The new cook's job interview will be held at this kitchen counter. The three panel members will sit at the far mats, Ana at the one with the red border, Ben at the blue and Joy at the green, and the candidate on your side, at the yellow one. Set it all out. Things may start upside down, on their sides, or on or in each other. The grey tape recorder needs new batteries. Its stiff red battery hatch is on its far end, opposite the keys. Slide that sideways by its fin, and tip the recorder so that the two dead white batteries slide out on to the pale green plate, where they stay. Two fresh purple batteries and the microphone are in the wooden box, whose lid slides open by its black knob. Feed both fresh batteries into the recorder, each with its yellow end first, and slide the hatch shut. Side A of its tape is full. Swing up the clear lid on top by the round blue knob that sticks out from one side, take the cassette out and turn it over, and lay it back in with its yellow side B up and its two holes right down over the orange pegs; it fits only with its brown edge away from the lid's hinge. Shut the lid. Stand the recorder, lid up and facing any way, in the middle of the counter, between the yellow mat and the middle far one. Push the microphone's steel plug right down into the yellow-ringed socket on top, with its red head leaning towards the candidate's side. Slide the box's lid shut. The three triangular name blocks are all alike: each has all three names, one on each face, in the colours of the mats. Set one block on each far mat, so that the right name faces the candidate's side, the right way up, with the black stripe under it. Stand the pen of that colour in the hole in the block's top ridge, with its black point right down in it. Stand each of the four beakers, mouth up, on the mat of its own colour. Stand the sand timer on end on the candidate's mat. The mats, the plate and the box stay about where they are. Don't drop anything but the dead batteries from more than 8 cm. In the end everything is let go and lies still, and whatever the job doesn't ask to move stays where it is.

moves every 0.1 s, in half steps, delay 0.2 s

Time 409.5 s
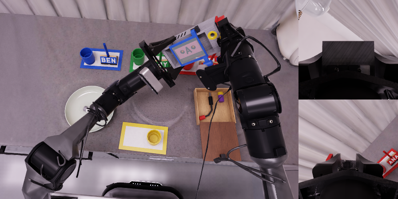C570 R550597331509535593559574467033 L524614332581460543442432545070

R505498480496500498500
R507490470
R508482460
R506474459502500501500
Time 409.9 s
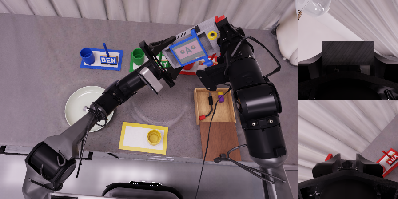C570 R550597330510536593559573466033 L524614332581460543442432545070

R506472465505500503500
R510488474499504511500
R518506480494508517500
R530518483489514528500
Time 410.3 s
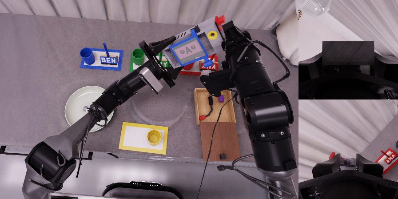C570 R551593325509535593559573467033 L524614332581460543442432545070

R543520485488520534500
R554520488486526538500
R558522490487528541500
R558528494487530542500
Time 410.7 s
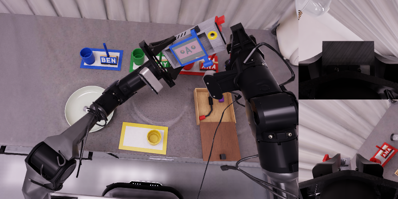C570 R554596323511542590547577458033 L524614332581460543442432545070

R555538500484530543500
R553546501482530542500
R552548502482530542500
R550550502485530541500
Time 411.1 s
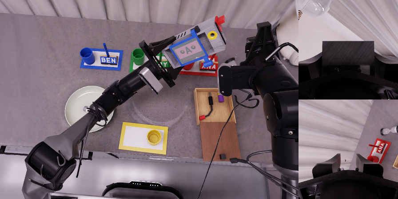C570 R564599322516551585523582447033 L524614332581460543442432545070

R548550501487530542500
R547554500488532543500
R546558497488532543500
R540568495488536543500
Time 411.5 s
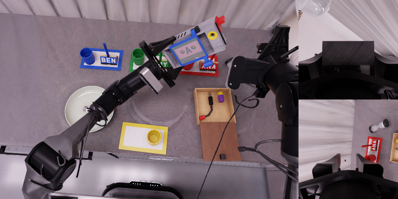C570 R572605322518560578497579439033 L524614332581460543442432545070

R538578494485538541500
R529586496483540541500
R522588495484540539500
R512594494482542538500
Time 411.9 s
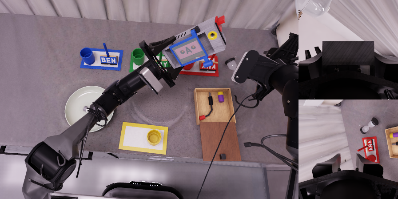C570 R579613321520567571470574439033 L524614332581460543442432545070

R507598494483542536500
R504600495482544533500
R499602493481542531500
R494602493481542531500
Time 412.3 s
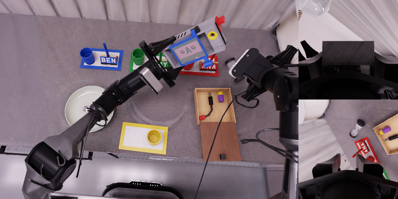C570 R581625321521576562445561444033 L524614332581460543442432545070

R490602493481542531500
R488602492482542529500
R487602490482542529500
R486602487480542528500
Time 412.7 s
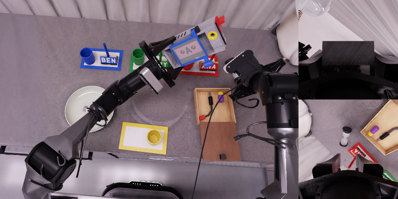C570 R580640321522584550425547454033 L524614332581460543442432545070

R486602487481542526500
R483602485481544526500
R481600484482542529500
R486572482485532522500
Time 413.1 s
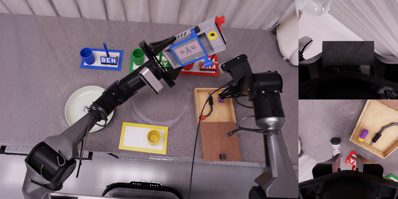C570 R579655321521590539411534470033 L524614332581460543442432545070

R487564481486526520500
R490558480485524517500
R490558480485524517500
R493548477485520513500
